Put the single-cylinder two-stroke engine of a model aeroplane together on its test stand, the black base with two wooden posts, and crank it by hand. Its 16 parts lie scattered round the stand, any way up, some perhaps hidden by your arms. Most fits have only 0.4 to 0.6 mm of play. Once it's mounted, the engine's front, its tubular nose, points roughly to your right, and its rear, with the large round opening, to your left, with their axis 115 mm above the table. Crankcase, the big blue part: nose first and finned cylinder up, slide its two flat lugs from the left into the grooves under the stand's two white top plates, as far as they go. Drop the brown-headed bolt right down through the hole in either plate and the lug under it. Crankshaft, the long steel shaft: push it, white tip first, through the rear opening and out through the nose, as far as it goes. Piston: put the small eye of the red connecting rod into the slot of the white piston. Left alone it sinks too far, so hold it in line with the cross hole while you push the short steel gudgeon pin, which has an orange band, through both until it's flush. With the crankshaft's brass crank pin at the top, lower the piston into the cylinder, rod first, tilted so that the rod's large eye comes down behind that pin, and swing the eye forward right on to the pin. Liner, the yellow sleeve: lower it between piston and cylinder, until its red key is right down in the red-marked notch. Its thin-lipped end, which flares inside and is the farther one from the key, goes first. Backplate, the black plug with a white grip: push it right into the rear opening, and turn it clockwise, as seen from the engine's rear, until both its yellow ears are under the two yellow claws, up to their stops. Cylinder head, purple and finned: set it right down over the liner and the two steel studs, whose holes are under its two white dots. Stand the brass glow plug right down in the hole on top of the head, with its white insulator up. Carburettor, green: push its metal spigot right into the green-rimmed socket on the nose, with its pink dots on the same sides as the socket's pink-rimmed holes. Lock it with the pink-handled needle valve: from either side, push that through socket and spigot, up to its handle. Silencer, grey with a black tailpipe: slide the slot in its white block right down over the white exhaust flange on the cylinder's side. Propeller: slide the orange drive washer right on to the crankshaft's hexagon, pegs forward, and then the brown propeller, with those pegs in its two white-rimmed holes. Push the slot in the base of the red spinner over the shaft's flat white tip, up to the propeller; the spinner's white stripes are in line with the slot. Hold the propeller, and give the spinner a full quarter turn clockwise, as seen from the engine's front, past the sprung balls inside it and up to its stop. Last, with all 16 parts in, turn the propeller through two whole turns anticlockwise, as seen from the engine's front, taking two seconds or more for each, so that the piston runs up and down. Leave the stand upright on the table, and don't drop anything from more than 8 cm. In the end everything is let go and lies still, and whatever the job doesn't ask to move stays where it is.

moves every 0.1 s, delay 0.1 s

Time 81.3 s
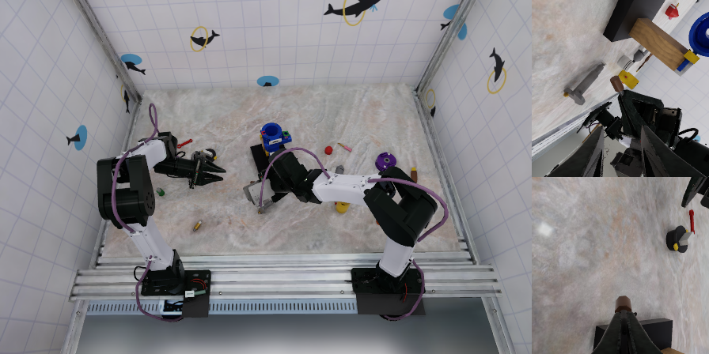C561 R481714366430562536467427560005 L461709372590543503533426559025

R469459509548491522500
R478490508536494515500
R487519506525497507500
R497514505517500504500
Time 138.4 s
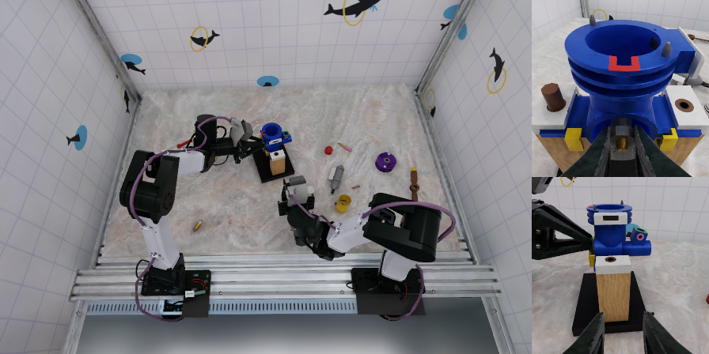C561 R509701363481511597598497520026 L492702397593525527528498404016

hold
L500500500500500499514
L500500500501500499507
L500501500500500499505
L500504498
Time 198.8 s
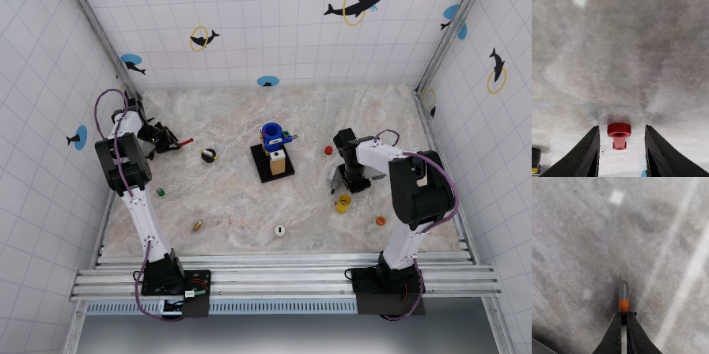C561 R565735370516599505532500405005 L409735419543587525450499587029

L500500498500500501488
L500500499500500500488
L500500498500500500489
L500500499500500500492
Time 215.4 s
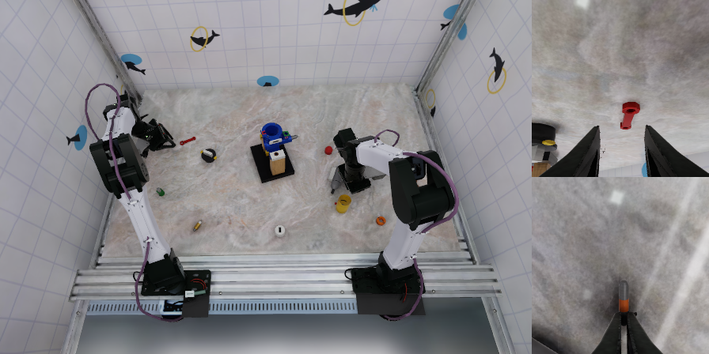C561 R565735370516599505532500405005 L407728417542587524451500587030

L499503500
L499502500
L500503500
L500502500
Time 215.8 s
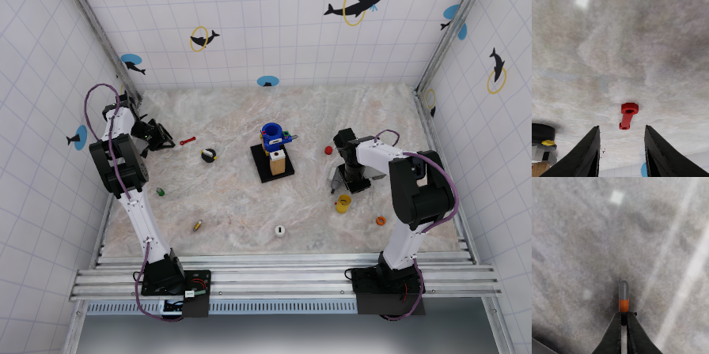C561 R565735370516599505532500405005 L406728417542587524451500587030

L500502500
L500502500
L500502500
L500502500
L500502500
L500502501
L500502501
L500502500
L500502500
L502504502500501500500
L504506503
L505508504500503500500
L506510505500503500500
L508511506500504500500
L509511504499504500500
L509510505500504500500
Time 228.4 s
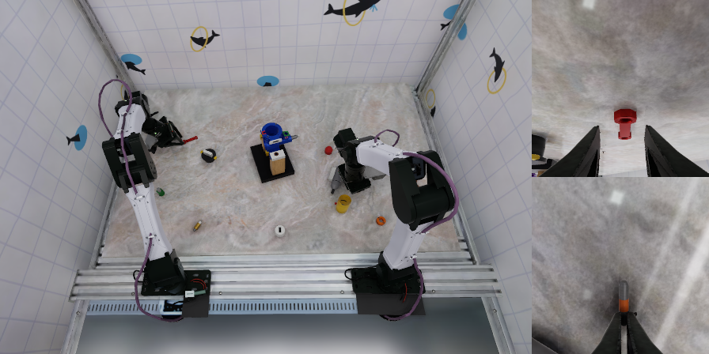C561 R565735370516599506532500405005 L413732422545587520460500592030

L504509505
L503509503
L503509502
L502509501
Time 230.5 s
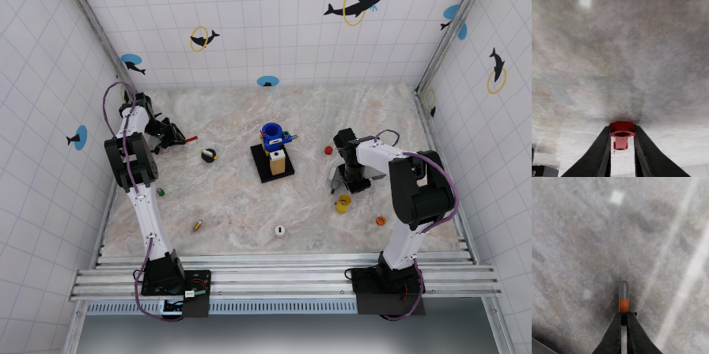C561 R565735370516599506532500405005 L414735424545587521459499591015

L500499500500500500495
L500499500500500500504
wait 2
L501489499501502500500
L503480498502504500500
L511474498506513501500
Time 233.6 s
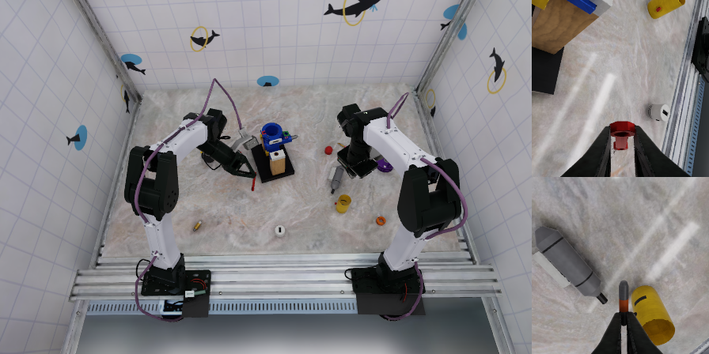C561 R559709368503600496561495421005 L486707368573563474529437428015

R455483473491455525500 L520476452540539473500
R450503473491452528500 L518477452540537472500
R446516475492451530500 L517479453539536471500
R445528472492450532500 L518482460536531472500
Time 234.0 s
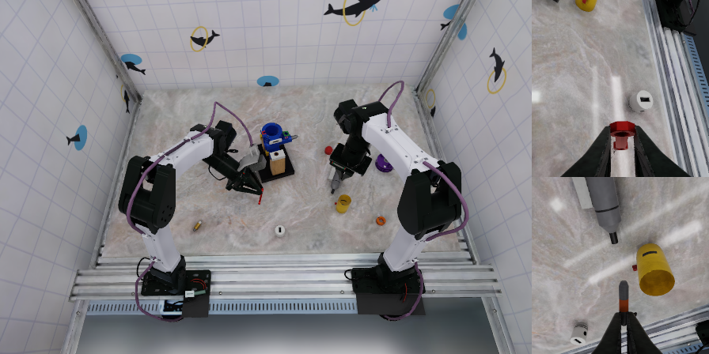C561 R548704362486598487588506452005 L491703351574557464486461409015

R445537471493451533500 L520485466534526474500
R446538471496453537500 L524493472526519479500
R447534471499454540500 L528498475520513483500
R448530469501456543500 L527504478513508487500
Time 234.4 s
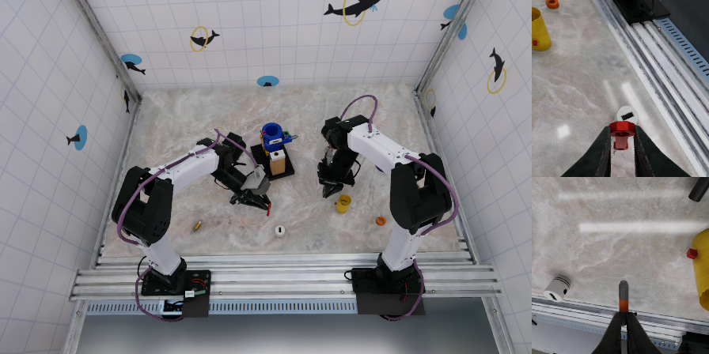C561 R535715352471590467596529494005 L497703339573554458457489411015

R450527467502458546500 L523507480507504490500
R453524463504461548500 L515506489504500492500
R456521461504464550500 L510503497504499492500
R463517459504469548500 L506502500503498493500
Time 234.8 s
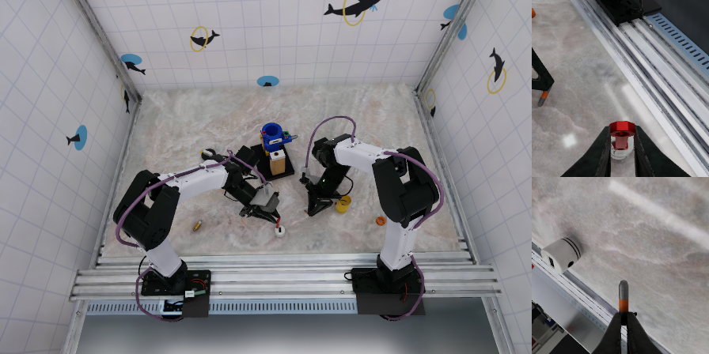C561 R524725341457575451574561528005 L502710332572553456450495413015

R468514459503474546500 L503504499501499495500
R476509464501481538500 L502502497500499495500
R481505470500487531500 L502499497500500496500
R485500482500493523500 L502498497500500496500
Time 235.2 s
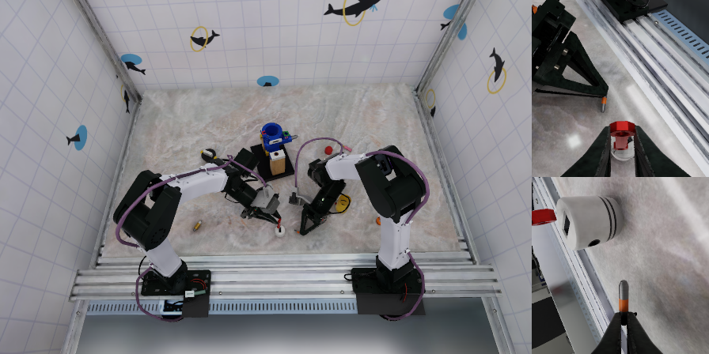C561 R518731328448559439540581543005 L503712332574552457451497413015

R488497490499497516500 L502497497500500496500
R489496494498499511500 L502497497500500496500
R491497495497499508500 L502497497500500496500
R492497494496500507500 L501497497
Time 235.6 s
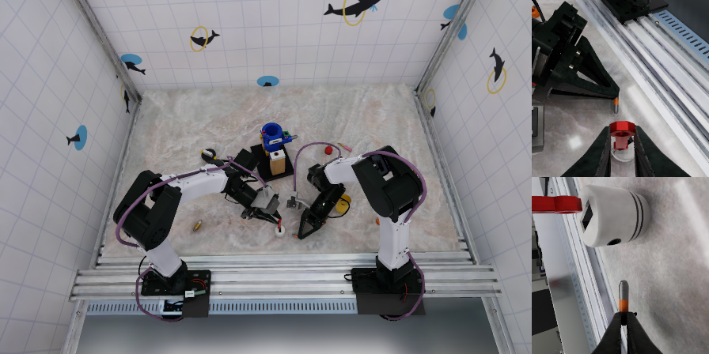C561 R517731326444555437529583547005 L503712332574552457451498413015

R493497494496500506500 L501496499
R494497495496500505500 L501495500
R496498496497500504500 L501496500
R498499498498501502500 L500496500
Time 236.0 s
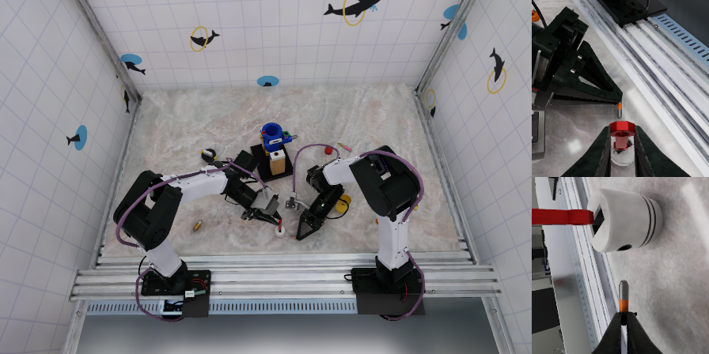C561 R515731325442551436525585546005 L503712332575550457451498413015

R499499499 L500497500
L499497500
L499498500
hold
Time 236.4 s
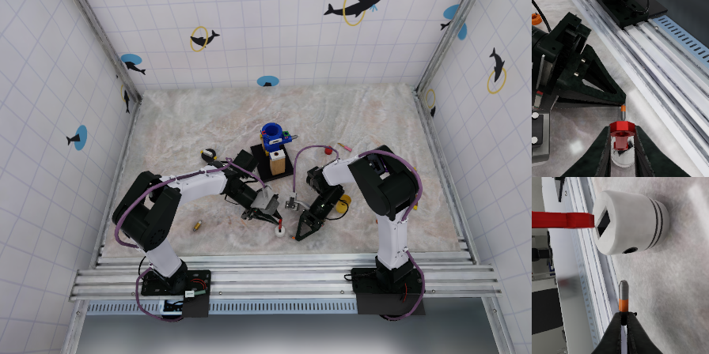C561 R515731325441549436524587544005 L503711332576549457451499413015

hold
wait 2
L499503498
L499504497
L499505497
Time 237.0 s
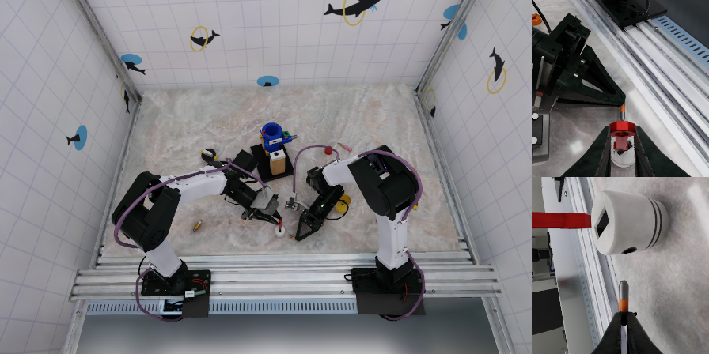C561 R515731325441549436524587544005 L503712331576549457451499413015

L501504499
L502503501
L502503501
L502503502
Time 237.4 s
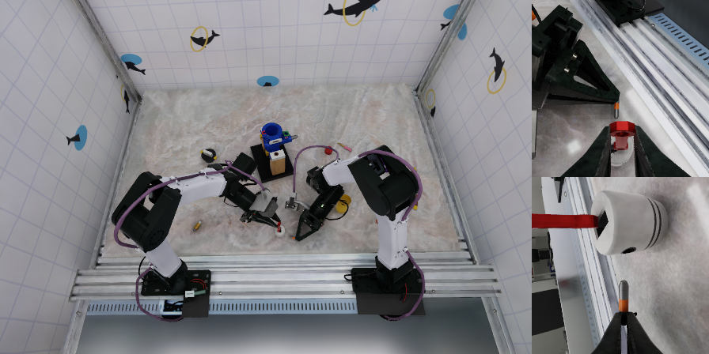C561 R515731325441549436524587543005 L502713330575550457451498413015

L502504501
L501505501
L501506501
L501506501
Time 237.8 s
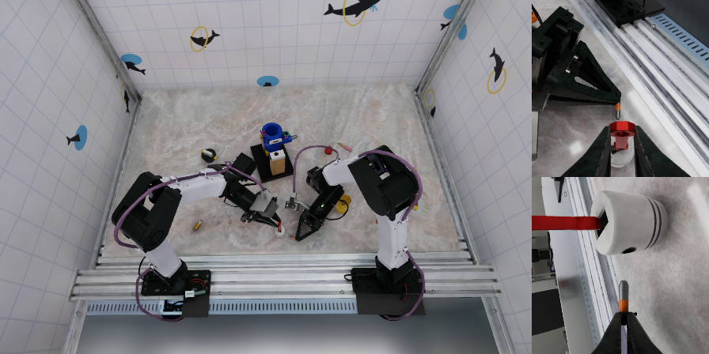C561 R515731325441549436524587543005 L503713330576549457451499413015

L501506501
L500506501
L500506501
L500505501
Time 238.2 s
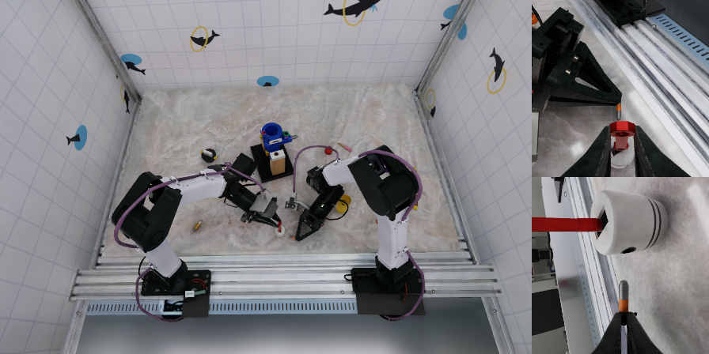C561 R515731325441549436524587543005 L503713330576549457451500413015

L500505501
L500505501
L500505501
L500505501
L500505501
L500505501
L500504501
L500500500500500500500
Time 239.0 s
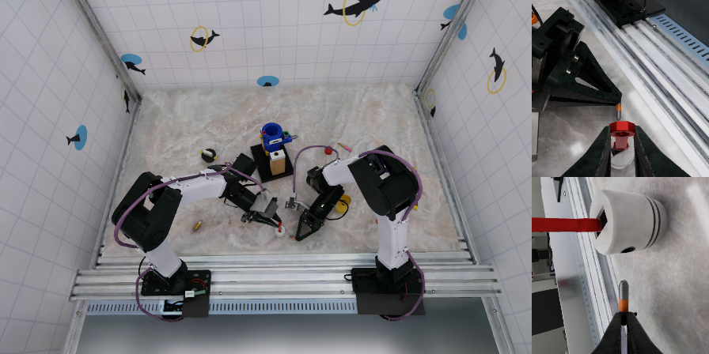C561 R515731325441549436524587544005 L503713330576548457451500413015

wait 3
L499498499499501501500
L497496497498503502500
L499493500500504502500
L501490502500504501500
L500490502500503501500
L500491501
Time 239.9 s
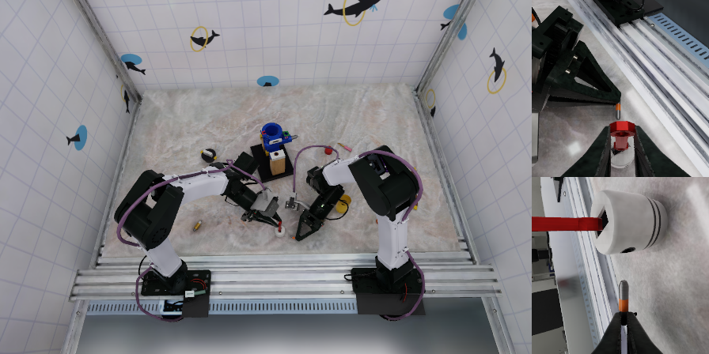C561 R515731325441549436524586544005 L503713331575549455450499414015

L500492500
L500493500
L501492501
L501492501
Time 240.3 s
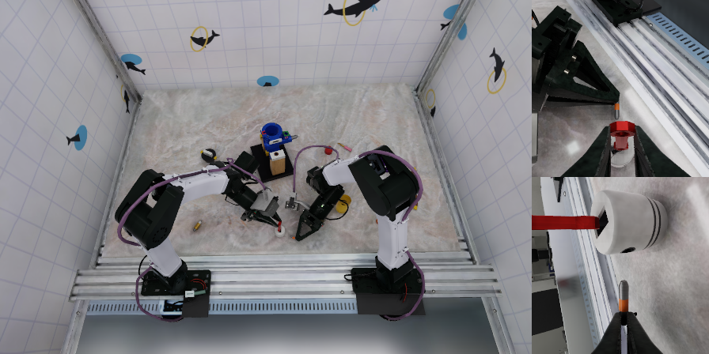C561 R515731325441549436524586544005 L503713330574550455449498414015

L501493501
L500495500
L500497500
hold
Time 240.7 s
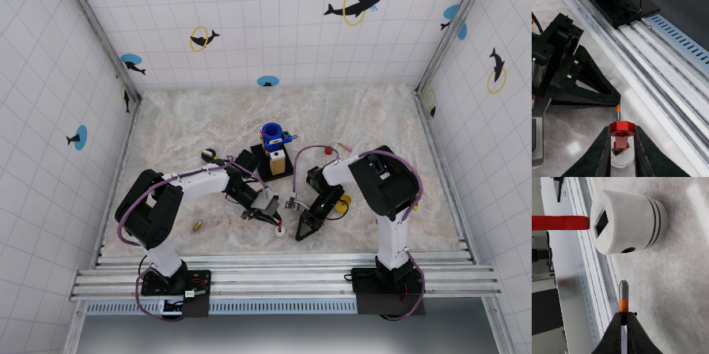C561 R515731325441549436524586544005 L503712331574550454448498415015

L500498501
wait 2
L501500501
L501502501501500499500
L501503501
L501505501
L501505501
L501504501
L501504501
L501504501
L500504500
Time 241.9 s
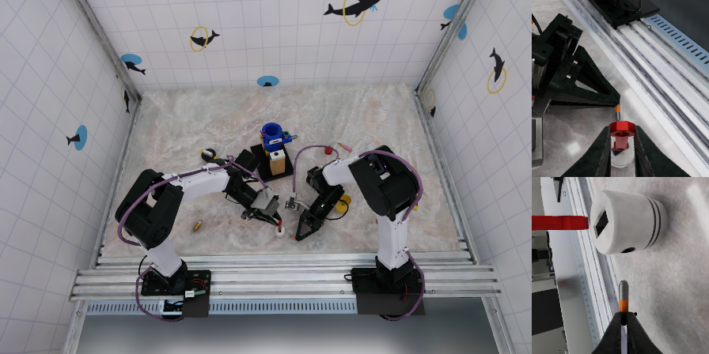C561 R515731325441549436524586544005 L503711331574550454448499415015

L500504499
L499503498
L499503498
L499501499
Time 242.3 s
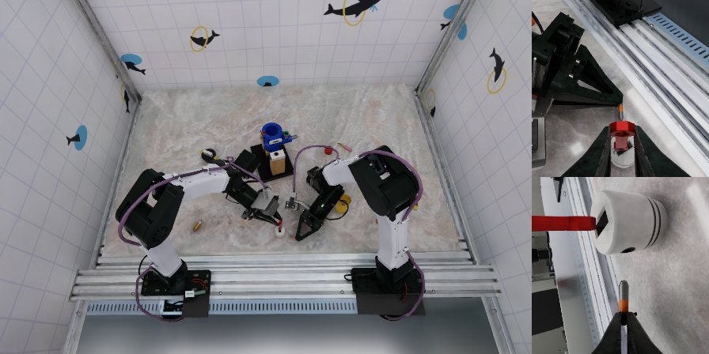C561 R515731325441549436524586544005 L503712331574550455448500415015

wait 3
L500501499
L500502499
L500503499
L500503500
L501503500
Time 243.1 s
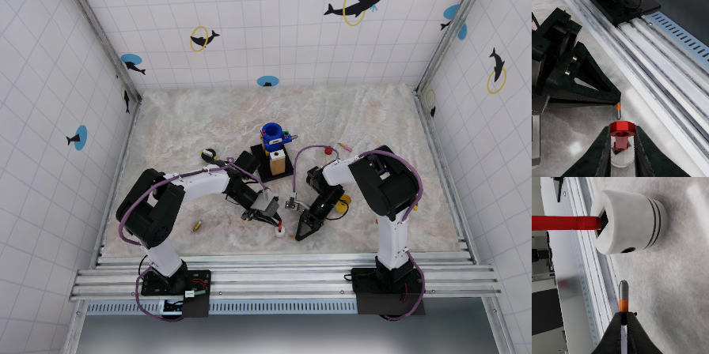C561 R515731325441549436524586544005 L503713331574550454448499415015

L501502500
L501503500499500500500
L500504500
L500504500
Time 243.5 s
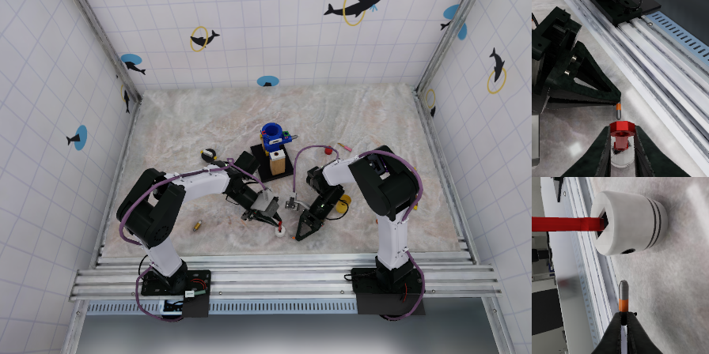C561 R515731325441549436524586544005 L503713331574549454448500415015

L500504500
L500500500500500500500
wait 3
L501497501500498500500
L501495501500496501500
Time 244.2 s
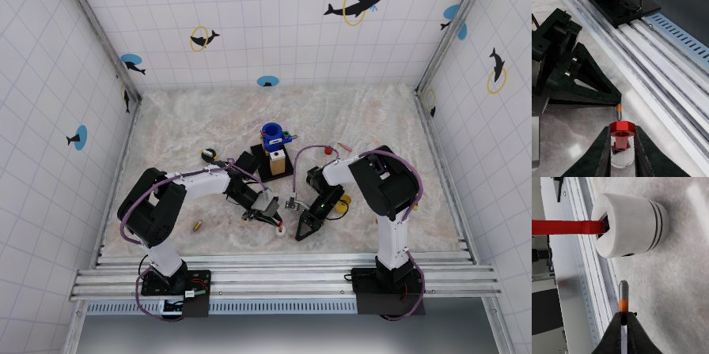C561 R515731325441549436524586544005 L503713331574549454448500415015

L501493501500496501500
L500490500501496501500
L500490499502497501500
L500490499503498500500
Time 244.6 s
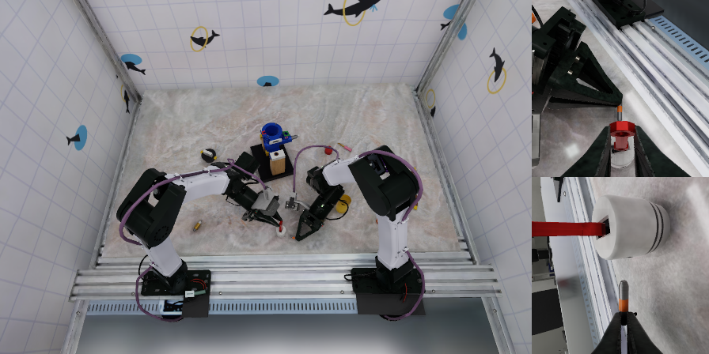C561 R515731325441549436524586544005 L504713331575548455450497413015

L501491501504498500500
L501491502504499499500
L501491503505499499500
L501491503505499499500
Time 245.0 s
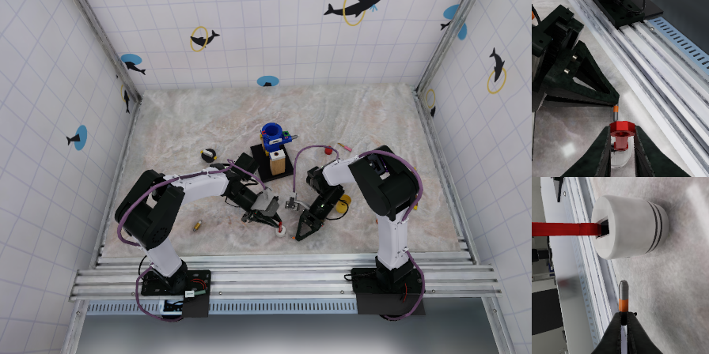C561 R515731325441549436524586544005 L503713330575548455451495413015

L501492502504499499500
L501495501
hold
hold
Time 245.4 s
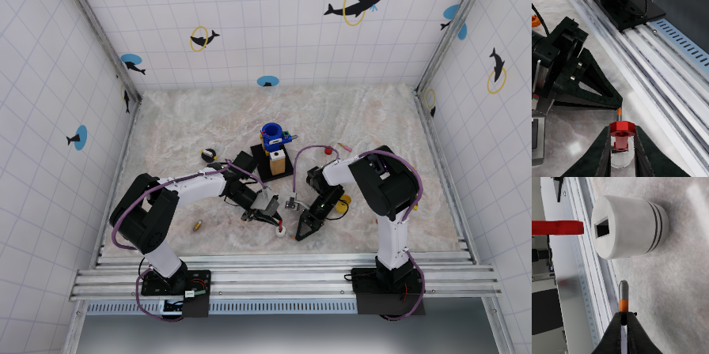C561 R515731325441549436524586544005 L503711330576549457452498412015

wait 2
L501502500
L501503501501501500500
L500504501
L500506500
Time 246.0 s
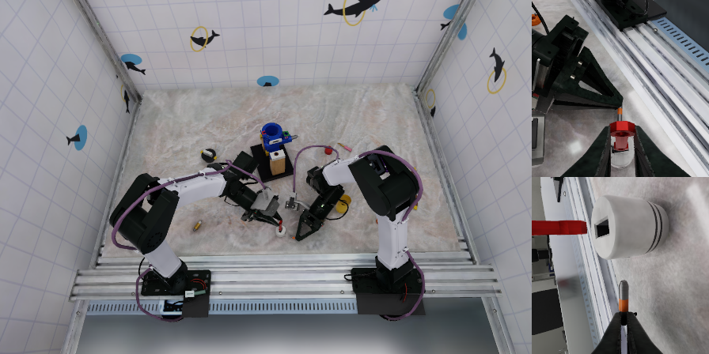C561 R515731325441549436524586544005 L503711330576549458452499412015

L500505500
L500505500
L500505500
L500505500
